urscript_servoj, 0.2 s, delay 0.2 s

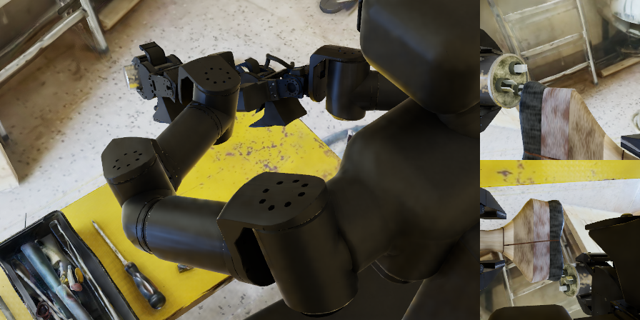R joints -20 -26 52 -94 26 27 13, 550 -34 126, 77 43 -47, 60 -21 77, 45. L joints -55 20 -88 -82 -31 61 -31, 643 95 170, 81 6 -59, -58 21 -78, 51. Camera -209 466 1168, 46 -34 -82, -59 -80 0
servoj([-0.3550, -0.4619, 0.9094, -1.6466, 0.4483, 0.4798, 0.2304]) # right
rq_move(146) # right
servoj([-0.9635, 0.3570, -1.5367, -1.4316, -0.5427, 1.0690, -0.5411]) # left
rq_move(130) # left

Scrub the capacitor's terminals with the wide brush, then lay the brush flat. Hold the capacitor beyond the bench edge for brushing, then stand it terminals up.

servoj([-0.3099, -0.5166, 0.8773, -1.6973, 0.4183, 0.4673, 0.2259]) # right
rq_move(255) # right
servoj([-0.9263, 0.3632, -1.5000, -1.4539, -0.5341, 1.0880, -0.4974]) # left
rq_move(232) # left
